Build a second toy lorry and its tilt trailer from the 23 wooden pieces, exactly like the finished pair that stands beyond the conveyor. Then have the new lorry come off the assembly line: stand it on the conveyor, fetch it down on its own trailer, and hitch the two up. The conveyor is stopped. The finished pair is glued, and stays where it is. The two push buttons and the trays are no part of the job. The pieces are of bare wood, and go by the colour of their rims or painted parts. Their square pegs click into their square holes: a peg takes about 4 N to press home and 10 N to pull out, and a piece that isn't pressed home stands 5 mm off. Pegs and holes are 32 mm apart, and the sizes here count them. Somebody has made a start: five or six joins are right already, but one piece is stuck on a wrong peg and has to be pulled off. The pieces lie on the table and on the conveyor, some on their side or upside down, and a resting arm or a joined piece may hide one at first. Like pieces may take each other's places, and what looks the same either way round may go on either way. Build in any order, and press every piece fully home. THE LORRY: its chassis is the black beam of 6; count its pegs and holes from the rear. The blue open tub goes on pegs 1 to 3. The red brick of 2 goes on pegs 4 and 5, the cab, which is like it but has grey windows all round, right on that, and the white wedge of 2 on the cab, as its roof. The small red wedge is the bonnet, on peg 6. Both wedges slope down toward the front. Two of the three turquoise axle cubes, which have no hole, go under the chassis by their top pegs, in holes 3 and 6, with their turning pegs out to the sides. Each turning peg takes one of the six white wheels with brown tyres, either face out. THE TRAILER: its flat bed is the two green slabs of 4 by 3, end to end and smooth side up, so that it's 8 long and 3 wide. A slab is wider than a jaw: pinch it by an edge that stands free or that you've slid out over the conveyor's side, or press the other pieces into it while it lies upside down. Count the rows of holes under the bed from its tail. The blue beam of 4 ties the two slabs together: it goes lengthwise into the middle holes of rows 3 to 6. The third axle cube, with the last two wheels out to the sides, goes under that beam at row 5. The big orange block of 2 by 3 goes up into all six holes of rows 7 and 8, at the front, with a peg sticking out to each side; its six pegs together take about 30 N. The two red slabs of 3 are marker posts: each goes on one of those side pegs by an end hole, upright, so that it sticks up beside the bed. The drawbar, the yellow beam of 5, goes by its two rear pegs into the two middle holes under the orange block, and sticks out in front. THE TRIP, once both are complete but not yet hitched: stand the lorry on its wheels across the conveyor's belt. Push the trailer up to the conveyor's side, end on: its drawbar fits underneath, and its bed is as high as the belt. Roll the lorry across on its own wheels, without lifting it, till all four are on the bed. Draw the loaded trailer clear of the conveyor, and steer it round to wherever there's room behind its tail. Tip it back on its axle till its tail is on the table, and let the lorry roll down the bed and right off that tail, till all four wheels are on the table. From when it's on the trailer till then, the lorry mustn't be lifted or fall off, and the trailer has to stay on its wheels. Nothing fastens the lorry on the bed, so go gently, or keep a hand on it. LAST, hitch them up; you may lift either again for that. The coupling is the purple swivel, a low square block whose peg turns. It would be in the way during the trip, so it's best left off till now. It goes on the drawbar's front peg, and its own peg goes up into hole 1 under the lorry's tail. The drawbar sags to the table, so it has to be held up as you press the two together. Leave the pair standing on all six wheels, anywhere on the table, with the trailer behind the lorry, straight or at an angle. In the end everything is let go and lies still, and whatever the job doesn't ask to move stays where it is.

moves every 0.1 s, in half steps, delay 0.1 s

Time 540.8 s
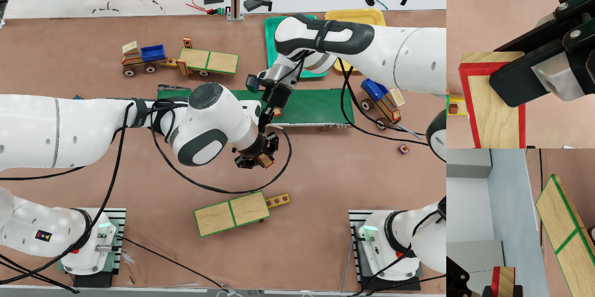C572 R516692318459537417517593533016e605601297 L525694303543590488580468550032e394590276

L496498500500500502469
L496498500500500502469
L496498500500500502469
L496498500
L496498500
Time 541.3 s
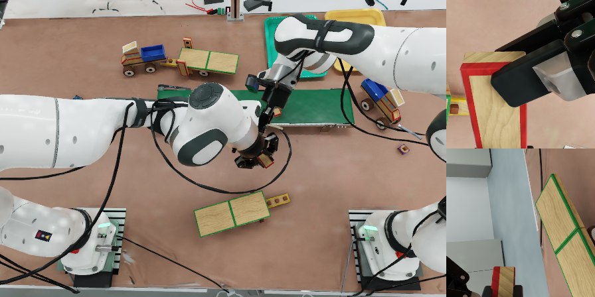C572 R516692317459537417516593533016e605601297 L525694303542590488580469550030e394590276

hold
hold
hold
hold
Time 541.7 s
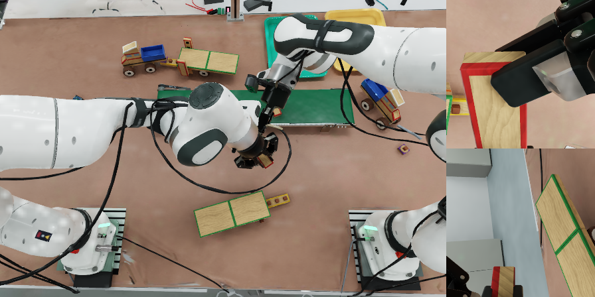C572 R516692317459537417516593533016e605601297 L525694303542590488581469550030e394590276

hold
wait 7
R502502500500500500514
R502502500500500500512
R502502500500500500512
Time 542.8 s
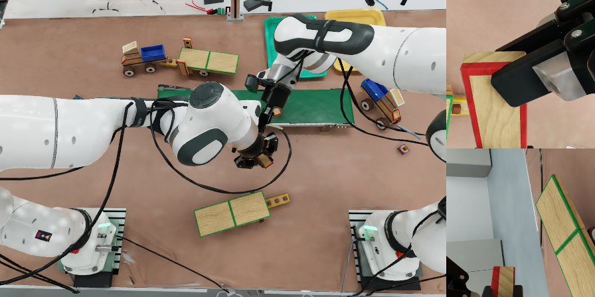C572 R516692317459537417516593533020e605601297 L525694302542590488581470550030e394590276

hold
R496498496 L504500500
R494496494 L504502498
R494496494 L504502498
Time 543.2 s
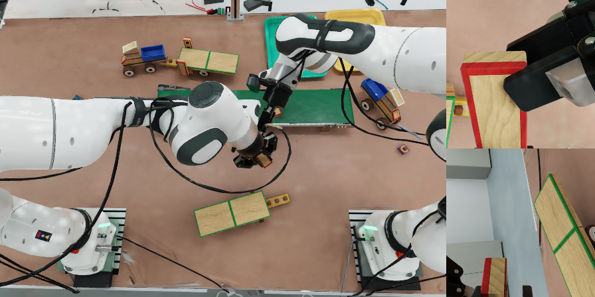C572 R517693318459537417517593533028e605601297 L524694303541590488581470551030e394590275

R494496496 L504502498
R494496496 L504502498
R496498500 L504502498
L504502498
R498498504 L504502498
